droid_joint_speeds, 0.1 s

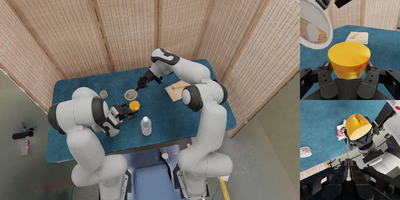R joints -11 39 27 -93 42 101 39, 546 70 215, -47 75 -46, -86 -27 44, 3. L joints 10 16 -6 -154 -118 114 126, 451 103 109, 56 -77 -30, -81 -59 0, 60. Camera -147 10 1235, 50 -2 -86, -6 -100 -1

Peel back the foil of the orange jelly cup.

[0.00, -0.02, 0.01, -0.03, -0.01, 0.03, -0.03, 0.99, 0.00, 0.00, 0.00, 0.00, 0.00, 0.00, 0.00, 0.76]
